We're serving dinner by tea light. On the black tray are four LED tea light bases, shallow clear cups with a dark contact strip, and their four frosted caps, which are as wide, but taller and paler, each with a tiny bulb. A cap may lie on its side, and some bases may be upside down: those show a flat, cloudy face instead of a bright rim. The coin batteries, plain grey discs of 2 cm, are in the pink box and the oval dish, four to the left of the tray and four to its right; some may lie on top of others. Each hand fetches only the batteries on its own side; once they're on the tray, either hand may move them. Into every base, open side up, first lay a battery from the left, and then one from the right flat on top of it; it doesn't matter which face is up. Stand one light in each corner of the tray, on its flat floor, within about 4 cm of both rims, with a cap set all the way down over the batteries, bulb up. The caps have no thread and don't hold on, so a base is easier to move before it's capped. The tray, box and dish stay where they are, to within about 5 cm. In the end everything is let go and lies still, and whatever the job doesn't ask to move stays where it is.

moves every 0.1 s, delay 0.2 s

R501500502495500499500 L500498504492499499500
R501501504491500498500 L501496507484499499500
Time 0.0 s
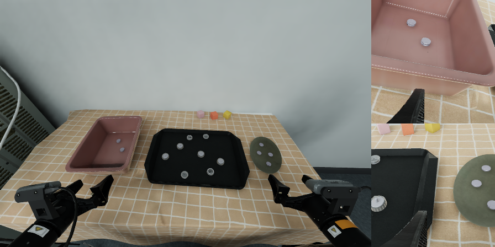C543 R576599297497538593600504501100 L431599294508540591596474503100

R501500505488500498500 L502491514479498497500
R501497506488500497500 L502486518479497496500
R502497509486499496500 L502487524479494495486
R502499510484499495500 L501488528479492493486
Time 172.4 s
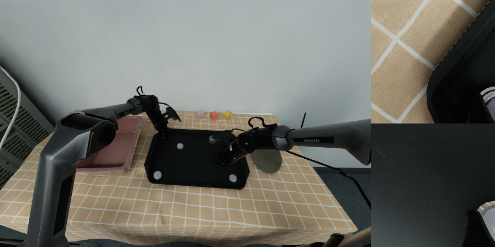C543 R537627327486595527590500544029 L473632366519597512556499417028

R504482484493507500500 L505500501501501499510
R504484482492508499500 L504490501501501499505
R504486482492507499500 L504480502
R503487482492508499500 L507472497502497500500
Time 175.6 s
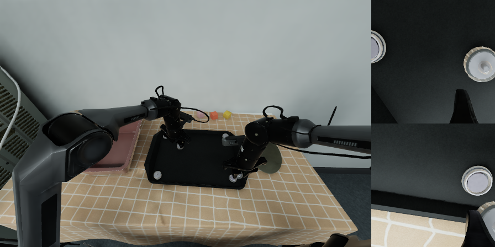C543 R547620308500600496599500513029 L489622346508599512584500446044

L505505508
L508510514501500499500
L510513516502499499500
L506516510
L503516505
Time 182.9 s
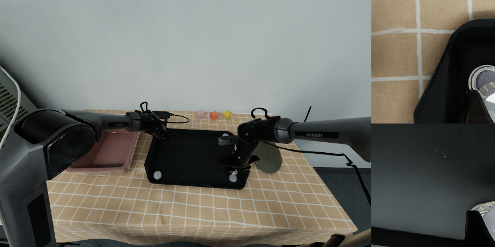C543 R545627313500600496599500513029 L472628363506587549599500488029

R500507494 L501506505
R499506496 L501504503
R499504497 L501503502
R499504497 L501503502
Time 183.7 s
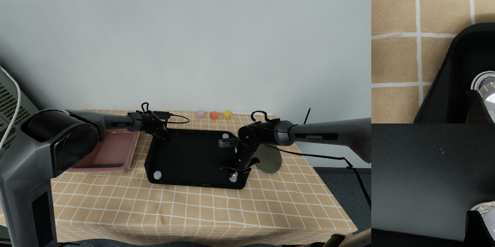C543 R546629312500600496599500513029 L472630364506587549599500488029

hold
hold
hold
R500499499 L500500501
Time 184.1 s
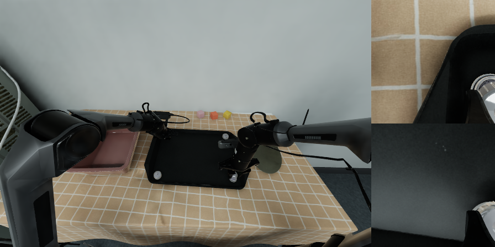C543 R546629312500600496599500513029 L472630365506587549599500488029

R501498497 L499501502
R501498496503500500500 L499501504497500501500
R501497495505500500500 L499502504494500501500
R500496497510500501500 L499502502489500502500
R501496500514500502500 L499503499486499502500
R501497501516499502500 L499504498484500502500
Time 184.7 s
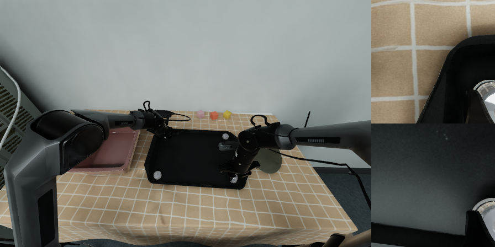C543 R545629309500600498599500512029 L473630367506588547599501487029

R501498502517499502500 L499505497483500502500
R501498502516499502500 L499505496483500502500
R501498502516499501500 L500505495483500502500
R500500503516499501500 L500504495484500502500
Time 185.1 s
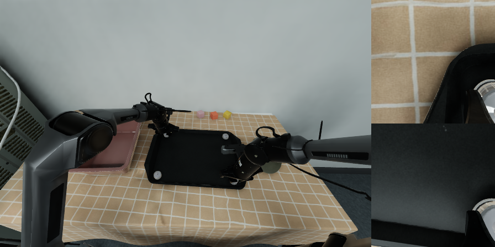C543 R546630308498599514599500512029 L473630368503595532599501487029

R500502503515499501500 L500504495484500502500
R499501503513499502500 L499504494487500501500
R499501503508499502500 L500504494491500501500
R499502503504499501500 L501505496496500500500
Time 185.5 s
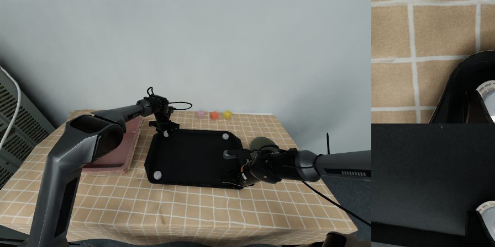C543 R546631307498596528599499511029 L473631369501598518599501488029

R500501502 L501504496
R500501501 L501503496
L501502496
L501503496
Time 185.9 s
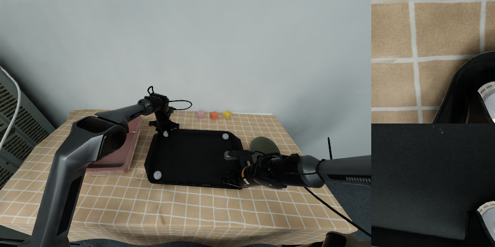C543 R546632308496595531599500511029 L473632369501599516599501488029

L501503496
L501503496
L501502496
L501502496
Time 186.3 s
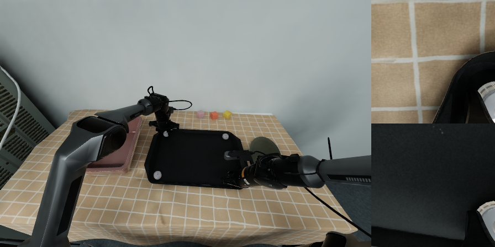C543 R546632308496595532599500511029 L473632369501599516599501488029

L501502497
L501502497
L501502497
L500502497
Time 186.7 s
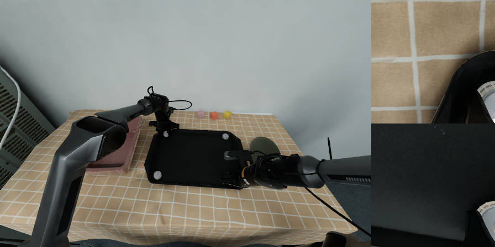C543 R546632308496595532599500512029 L473632369502599516599500488029

L500502498
L500502498
L500501498
L500502498
L500501499
hold
R501501500500500499514 L500501499499501500514
R500501500500500499509 L501501500499500500509
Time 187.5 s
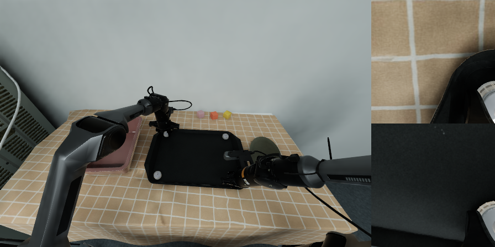C543 R546632308496595532599500512029 L473632369502599516599500488029

R500500500500500500505
hold
hold
hold
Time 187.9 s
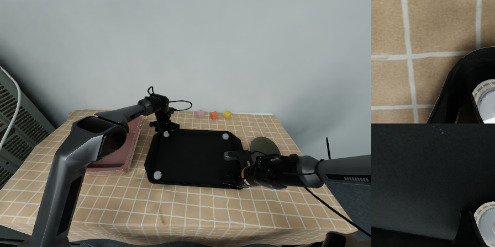C543 R546632308497595532599499512039 L473632368502599515599500487039

R499488501 L499487501
R499476502501500501500 L499475502501500500500
R505470500503499500500 L497463500504501499500
R510468499504498500500 L496453501508503497500
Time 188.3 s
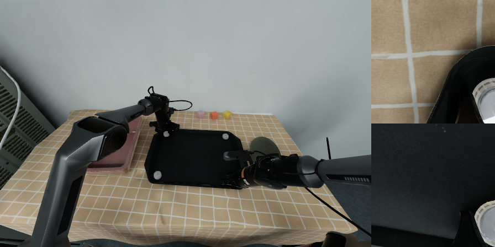C543 R546630308496595531599500513039 L473631367501599513599501487039

R515471496503497499507 L490449497509504497513
R518475494502496499507 L484450493509505497513
R518481494500498499505 L484460494508504497507
R521483492499498498512 L480465492507503498510
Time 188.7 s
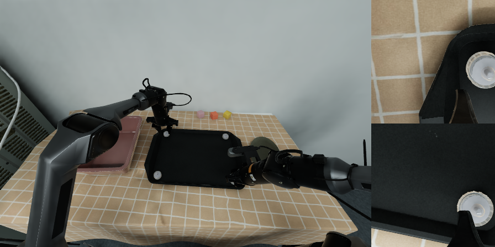C543 R549622307496594534598498518045 L471619364503599516599500484050

R524482490498498498511 L477467489507503498510
R527481489497498498514 L474468485506503498510
R528481488497499499509 L473469484507503498505
R526483488497500501505 L473471484507502499500
